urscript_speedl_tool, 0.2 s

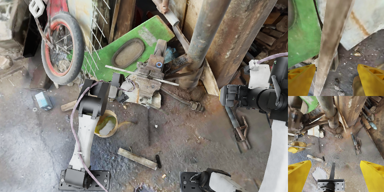R 310 561 219, 2 89 46, 100 0 -4, 94. L -148 1083 445, 3 92 39, 60 30 -74, 81. Camera 1269, 0 93 36, 100 0 0

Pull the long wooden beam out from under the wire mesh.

speedl(in_tool([0.000, 0.000, 0.000, 0.00, 0.00, 0.00]), a=5) # right
rq_move(0) # right
speedl(in_tool([0.020, -0.035, -0.001, -0.07, -0.13, 0.46]), a=5) # left
rq_move(37) # left
